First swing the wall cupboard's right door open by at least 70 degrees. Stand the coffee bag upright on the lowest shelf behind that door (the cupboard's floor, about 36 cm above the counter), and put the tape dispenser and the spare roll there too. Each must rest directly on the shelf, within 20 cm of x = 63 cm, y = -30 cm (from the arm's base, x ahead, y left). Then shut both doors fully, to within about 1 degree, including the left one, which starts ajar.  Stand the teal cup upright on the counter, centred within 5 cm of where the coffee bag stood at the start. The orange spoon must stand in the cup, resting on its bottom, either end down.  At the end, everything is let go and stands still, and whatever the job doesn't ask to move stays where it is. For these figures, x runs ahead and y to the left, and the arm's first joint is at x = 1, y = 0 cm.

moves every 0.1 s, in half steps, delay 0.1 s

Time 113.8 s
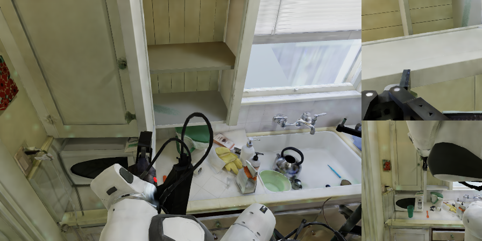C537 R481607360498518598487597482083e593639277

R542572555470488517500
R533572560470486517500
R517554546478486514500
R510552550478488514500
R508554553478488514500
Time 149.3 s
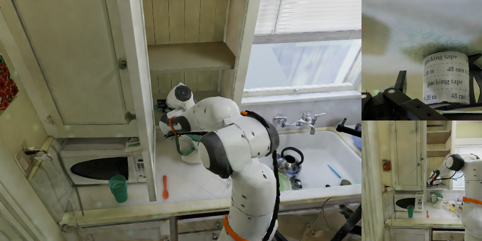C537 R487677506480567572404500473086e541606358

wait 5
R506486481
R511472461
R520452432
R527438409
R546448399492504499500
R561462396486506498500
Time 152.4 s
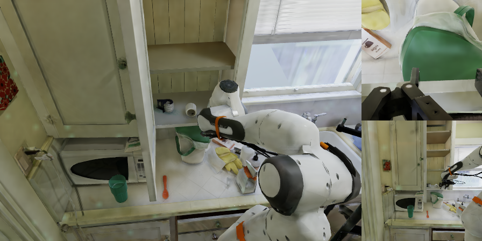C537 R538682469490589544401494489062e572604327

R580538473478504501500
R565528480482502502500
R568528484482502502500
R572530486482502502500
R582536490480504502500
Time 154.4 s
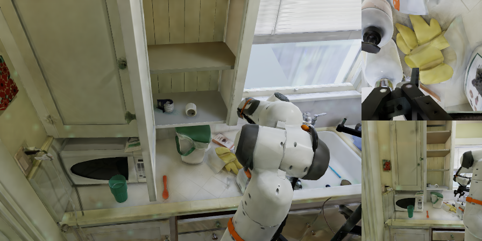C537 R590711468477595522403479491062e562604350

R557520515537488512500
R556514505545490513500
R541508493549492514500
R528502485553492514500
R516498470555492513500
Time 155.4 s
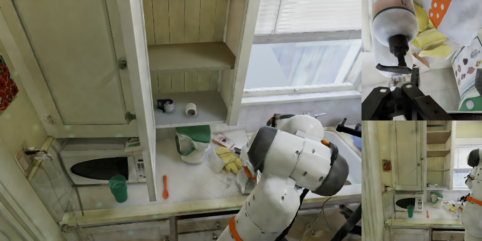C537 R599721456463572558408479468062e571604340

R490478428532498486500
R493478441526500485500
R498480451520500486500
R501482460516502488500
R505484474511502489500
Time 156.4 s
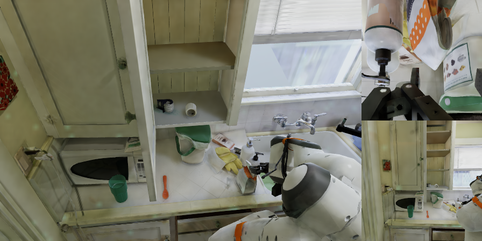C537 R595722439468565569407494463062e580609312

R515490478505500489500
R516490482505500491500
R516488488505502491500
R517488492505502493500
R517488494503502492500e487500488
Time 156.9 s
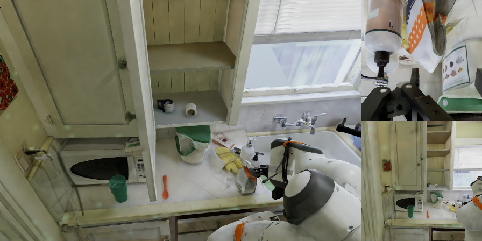C537 R595722436470564570407497463062e580610309

R517488496503502494500e485498492
R519488496503502494500
R514492498
R508494499
R504498500
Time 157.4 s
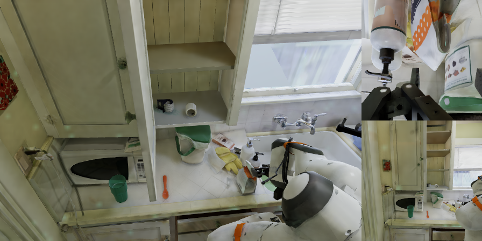C537 R597721436472564571407500464062e579610307

hold
hold
hold
R496504516500504500500
R494508532500510500500
R491526539500512500500
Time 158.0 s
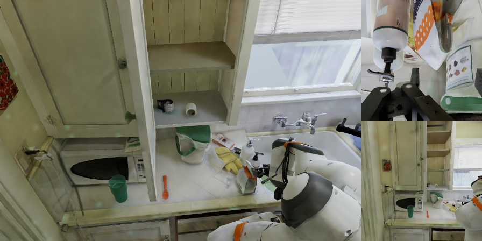C537 R597721436474564572406500465062e581610309

R491540543500512500500
R496552538500508502500
R500556534
R505550529
R509542525e561526548
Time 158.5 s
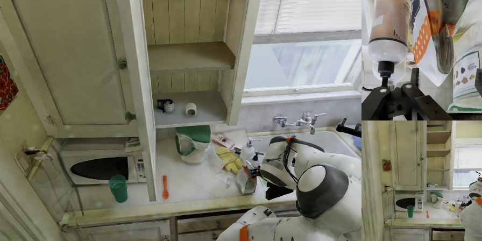C537 R594729441477565572405500469062e591613316

R509528523e542518537
R512518520
R514508518
R514502516
R514500514500502498460
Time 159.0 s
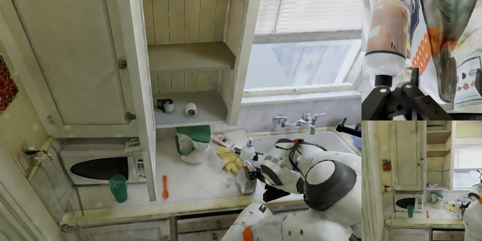C537 R594734442476564573405499470062e597616321

R512500514500502498460
R512500514500502498460
R513502512500502498460
R511502509500502498462
R505502507500502500472
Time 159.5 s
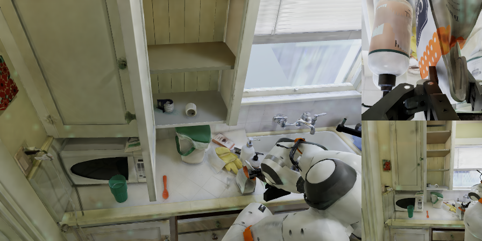C537 R595734443477564573405500470024e598616321

R502502502500500500480
R500502500500500500482
R500502498500500500482
R500500498500500500482
R501480490
R502460484
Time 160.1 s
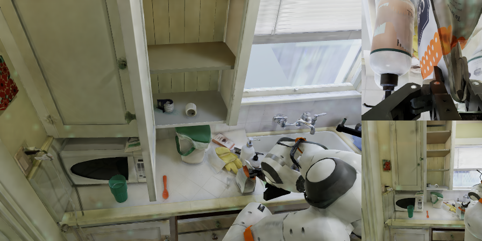C537 R595734444477564573404500471018e597615320

R503436476
R500418470
R493438473
R484470478
R478496483495496505490
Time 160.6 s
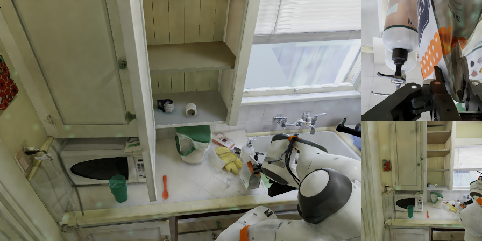C537 R599723442480563575404503472018e590613313

R475506489495494505490
R477504493495494505490
R479504493497496506490
R485502494497498506490
R491502495
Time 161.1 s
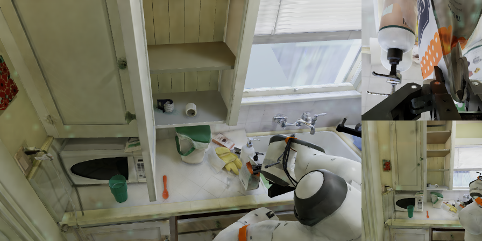C537 R597723441479564574404502471018e587612311

R496500498
hold
hold
hold
hold
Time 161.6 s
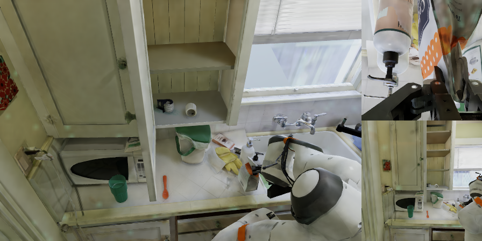C537 R596723440478565573404500471017e584611311

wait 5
R493478505500494500490
R485456508500486500490
R462428514500480500490
R444414513498476500490
R430402516496480500490
R421390519496488500490
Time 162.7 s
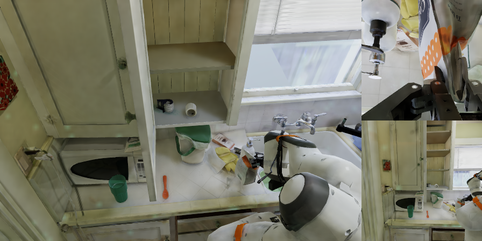C537 R590711443469563571408500460017e576609307

R421376521
R419366523
R421360521502504502490
R423358521502508502490
R423358519502514502490
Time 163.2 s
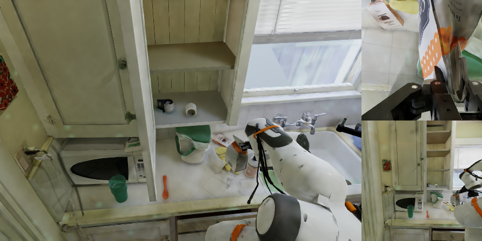C537 R575689448468565569410501457017e563610299

R423360519500516502490
R423362519500522502490
R423362519500526504490
R425364523500530504490
R424364527500534502490
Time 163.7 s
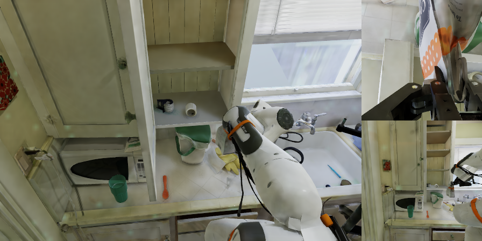C537 R560662452477564573405501469017e550613292

R426370548500536502490
R428376564498538502490
R442406582498534504490
R456432596498528504490
R469454607497524506490
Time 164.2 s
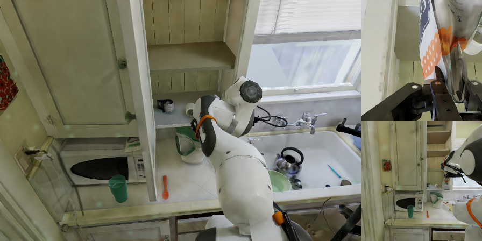C537 R545640459494564577400502491017e534614294

R481470590497516506490
R484474597499514506490
R484476603502514504490
R480474600502514504490
R482482603503512504490e511470596
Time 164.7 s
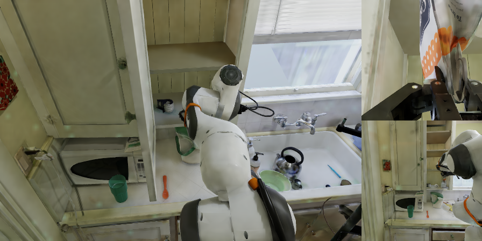C537 R542637472503566575400502503017e528610308

R484488603505508505490e519472593
R489500593507504505490
R494508588507502505490
R497512578505500505490
R496510570505500505490
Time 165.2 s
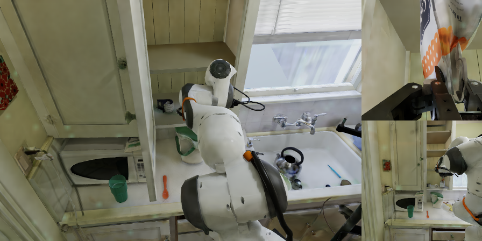C537 R540640485507566575400502508017e529606320

R493504560508498503490
R492500551508498503490
R491496545508498503490
R491494541508498503490
R491498539505498505490
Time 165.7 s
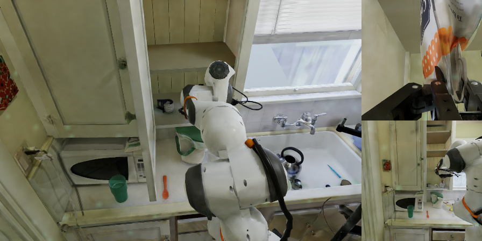C537 R541644492507566575400502508017e531605327

R492500537505500505490
R492502533505500505490
R492504531503500504490
R491504529
R491506529
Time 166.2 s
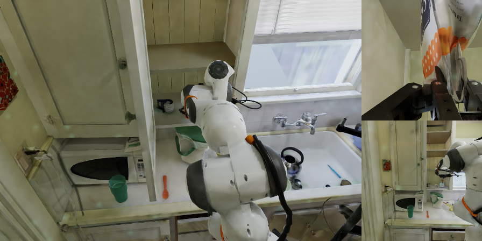C537 R541644495508565575400502509016e532604330

R491506527503498504490
R491506523503498504490
R491506521503498504490
R492506519
R490506519
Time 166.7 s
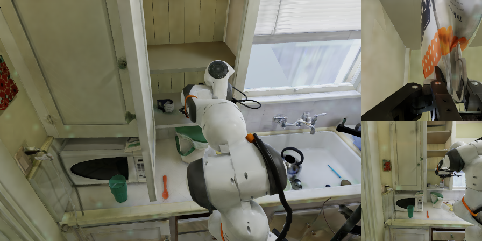C537 R541644496508565576400502509017e532604331

R492506517
R492506513
R495506507
R496506502
R496506498
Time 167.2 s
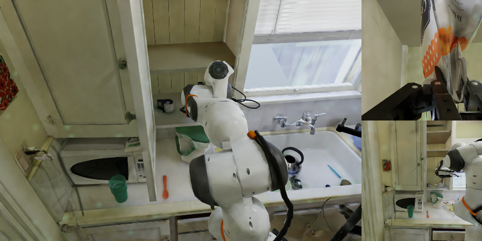C537 R540644498506564577400500508017e533604333

R497506496
R497506496
R498506496
R498506496
R498504496
R498504496
R498504496
R500504496
R500504496498500500528
R500504496498500500528
R500504496498500500528
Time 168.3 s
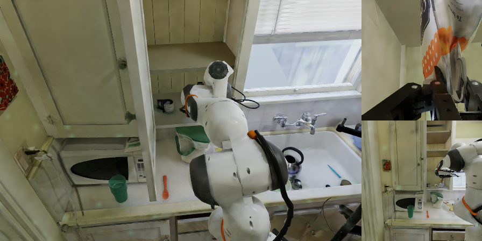C537 R540645498506564577400500508022e533604333

R504496498500500500518
R506484499502500498509
R506480501
R506480501
R504482500
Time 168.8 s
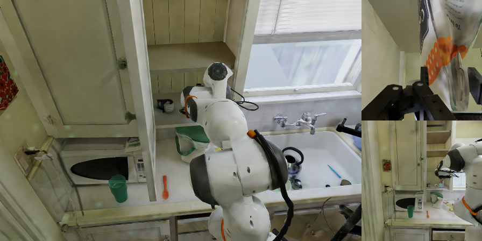C537 R540646498506565576400499508045e533604333

R504486498
R502492498
hold
hold
R498490480
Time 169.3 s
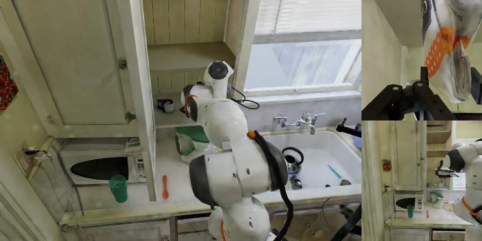C537 R540644498506564577400500508045e533604332

R497476461
R492452433
R487436408
R459450423517500510500
R434472446532500516500
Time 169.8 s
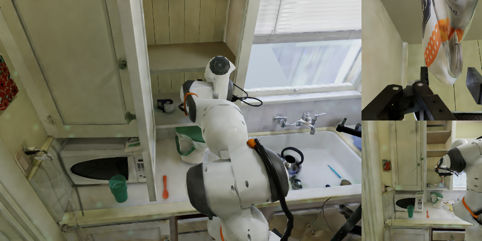C537 R539634490505563577400499507045e531605325

R418504476542502521460
R416522498548502522460
R416530508549502526460
R414528510549500530469
R441522509535500524479
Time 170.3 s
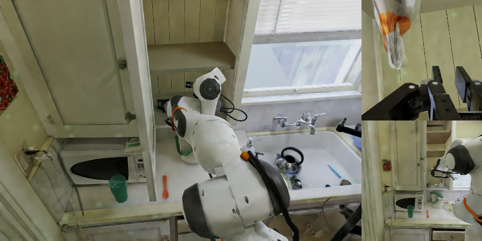C537 R523633487498542591401487504016e531606318

R445516491525492525489
R443508473519486526500
R444502463517482526500
R442504445509476525500
R444506431501470522500
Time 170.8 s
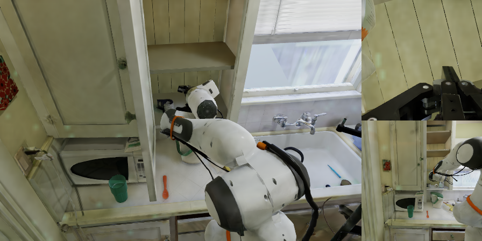C537 R511633484486527595404473493000e543603321

R452504426498470520500
R460500411494468517500
R462496397490466517500
R466500399488466515500
R469498392484464514500
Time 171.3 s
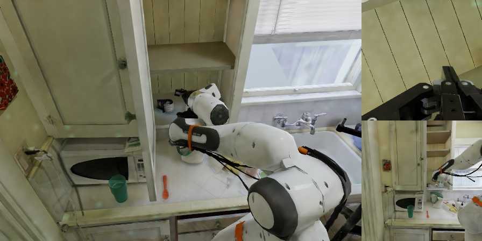C537 R503632473465526590410463476000e565604318

R469498388482462512500
R470500394483464510500
R473496390485464506500
R475496388485466504500
R475496386484466502500
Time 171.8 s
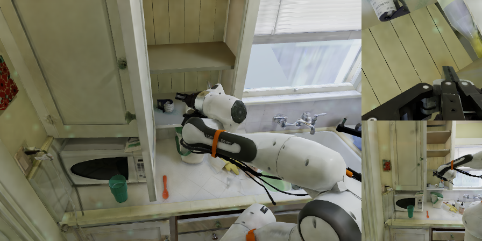C537 R499629456446532578420453463000e586612310

R481500409488474501500
R482498411488478501500
R483500409488478499500
R480498401484478496500e548554465
R482498415488482497500
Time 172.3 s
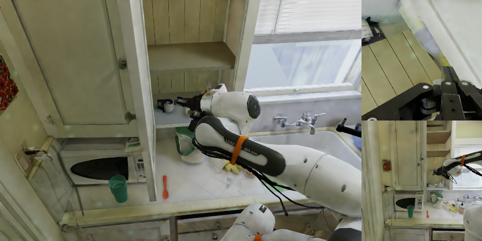C537 R496627440434538565426449455000e597622302

R482492413487486494500
R482492411485490494500
R481490403483490490500
R487490424487494492500
R495488427487498488500
